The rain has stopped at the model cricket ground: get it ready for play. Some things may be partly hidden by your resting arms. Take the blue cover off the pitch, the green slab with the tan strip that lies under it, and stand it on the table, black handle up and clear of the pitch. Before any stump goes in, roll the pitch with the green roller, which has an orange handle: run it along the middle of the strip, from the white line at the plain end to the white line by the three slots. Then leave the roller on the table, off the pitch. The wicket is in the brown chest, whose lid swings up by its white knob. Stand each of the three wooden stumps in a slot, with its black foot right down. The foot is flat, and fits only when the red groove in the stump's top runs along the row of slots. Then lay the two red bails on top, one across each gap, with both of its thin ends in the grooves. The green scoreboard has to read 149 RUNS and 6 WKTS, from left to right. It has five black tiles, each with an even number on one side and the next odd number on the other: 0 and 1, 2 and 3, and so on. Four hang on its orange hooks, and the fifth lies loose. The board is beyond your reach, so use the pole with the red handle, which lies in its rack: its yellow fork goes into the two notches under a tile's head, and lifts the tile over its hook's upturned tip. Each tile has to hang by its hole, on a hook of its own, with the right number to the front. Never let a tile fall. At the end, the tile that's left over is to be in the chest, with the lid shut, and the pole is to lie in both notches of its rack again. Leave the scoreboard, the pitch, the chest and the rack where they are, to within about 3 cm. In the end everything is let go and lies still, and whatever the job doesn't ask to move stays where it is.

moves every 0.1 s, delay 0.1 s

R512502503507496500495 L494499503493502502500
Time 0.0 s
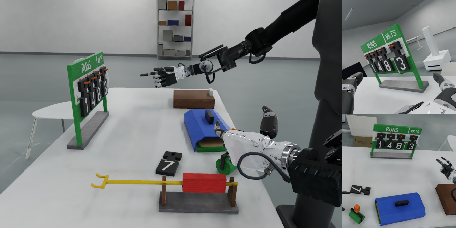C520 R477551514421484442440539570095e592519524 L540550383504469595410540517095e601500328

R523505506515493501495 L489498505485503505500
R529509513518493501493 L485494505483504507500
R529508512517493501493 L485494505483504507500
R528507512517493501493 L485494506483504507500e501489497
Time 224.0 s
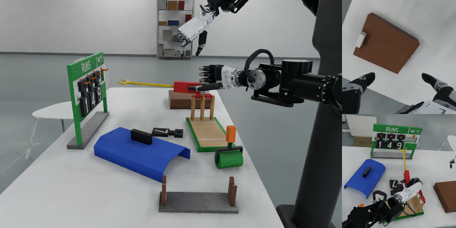C520 R520532512490598516417500444066e592437512 L517550451408537513518509598020e590530359

L531499481499507499490e523498472
L519503487499504499490
R497502489501495502500 L518501487499504500490
R494505478502490503500 L526497485500506500490
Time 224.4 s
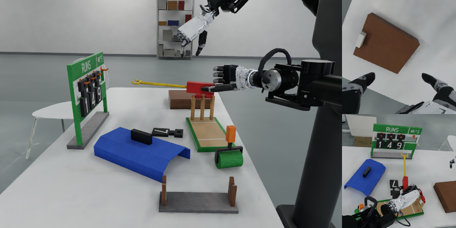C520 R519532511488598516419499442066e591438511 L528549447410538521526509596020e597528350

R493508474502489502500e493507498 L531498481499507499490
R496505485501494501500e496505503 L518501487499504499490
R496504487501494502500 L518500487499504500490
R493506480502490503500 L527497485500506500490
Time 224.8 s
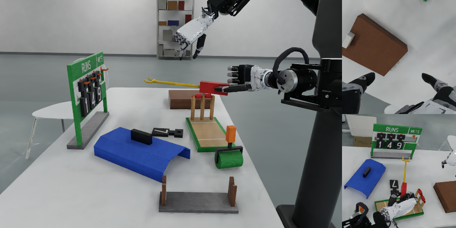C520 R517534501481597516429498430066e588440510 L539547441412538529535509593020e603523341

R492508474502489502500 L531499481499507499490e522484477
R496505485501494501500 L518501487499504499490e516491486
R496505484501493501500e496506504 L520502487499504499490
R494506478502490502500e494509504 L527497485500506500490
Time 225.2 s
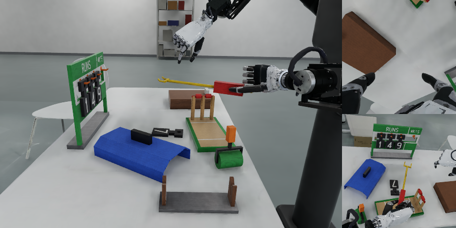C520 R515536493478596515437498422066e586443508 L548546436415538536542509590020e608518335

R492507477501490503500 L531499481499507499490
R496505487501494502500 L518501487498504499490
R496505485502493502500 L518501487498504499490
R493506478502490502500 L527497485500506500490
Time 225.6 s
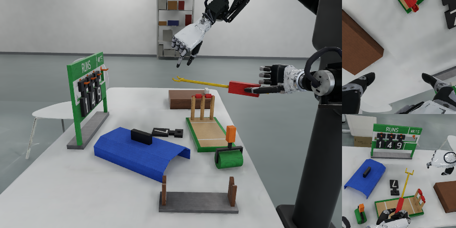C520 R512538486472595514447497415066e584446508 L558545431418539542549509586020e613510329

R493508473502489502500e491514501 L532498481499507499490
R496506484501493501500e495509508 L519501487498504499490
R495505488500494502500 L518501488498504499490
R493506480502491503500 L526497486500506500490
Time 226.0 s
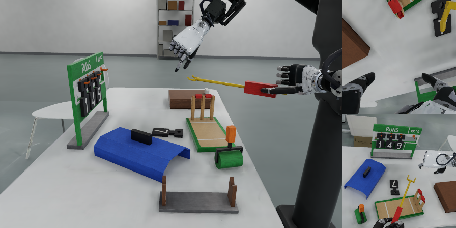C520 R509540478467594511459497409066e581450507 L568543426422539549556509582020e617500324

R493508473502489502500 L532498482499507499490
R497506483501493501500e495511504 L520501487499504498490
R497508484501493501500e494513506 L520501487499504499490
R493509481501491502500 L527498485499507500490
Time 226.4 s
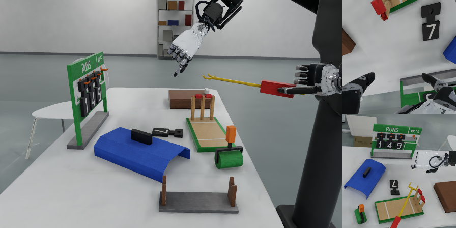C520 R507542469463593509471498404066e578455505 L578542421426539555563509577020e619489322

R494512474502489503500 L532499482498507498490
R498509482501493502500 L519501488499504498490
R500515483501494501500e494519502 L506502495
R498522478502492501500e492528501
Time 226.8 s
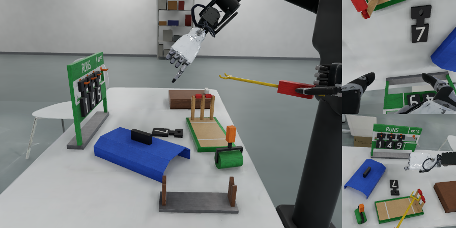C520 R505546460458591506484499401066e575462503 L586541417431540560568509573020e620482322

R498525481501494501500
R503530483500496500500
R505534484500497500500
R506530489
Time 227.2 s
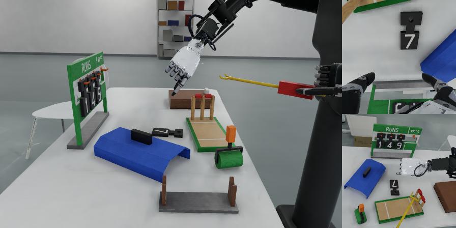C520 R505557453457590504491500400066e573472502 L586541417431541560568509573020e620482322

R507530490e498527503
R506530491e499530505
R506530495
R504517496
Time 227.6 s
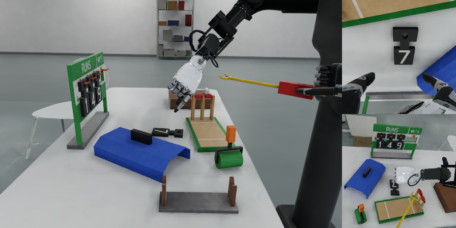C520 R507569450457590504491500400066e572482501 L586541417431541560568509573020e620482322

R504514495
R502514496
R504515496e502518503 Le506502500
R503512496e502516505 Le506503500
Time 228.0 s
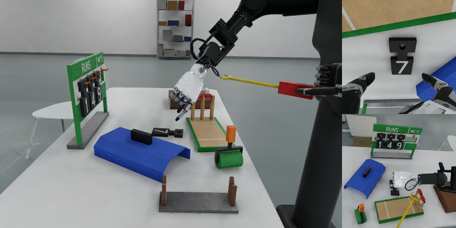C520 R508574447456590503492500400066e573488500 L585541417430539560568510573020e620482322

R502511500 L504503500
R502509499
R502507497 L497499500
R502506498 L498499500
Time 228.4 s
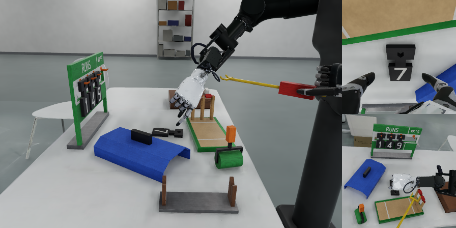C520 R508577447457590504491500400066e573492500 L586541417431540560568509573020e621482321

R502506498
R502506498e502510504
R502505498e502510505
R501504502
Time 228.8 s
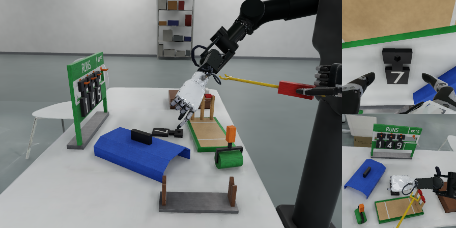C520 R509579446457590503492500400066e574494500 L586542417431541560568509573020e621482321

hold
hold
hold
R500507500500499500496
R500513500
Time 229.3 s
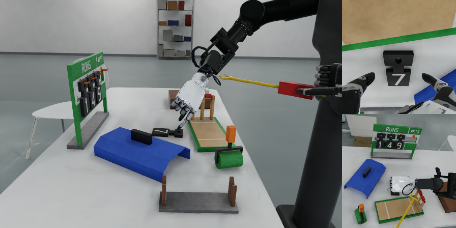C520 R509580447457590503492500400066e574497500 L586542417431541560568509573020e621482321

R502518499
R503518498
R503513498
R502508498
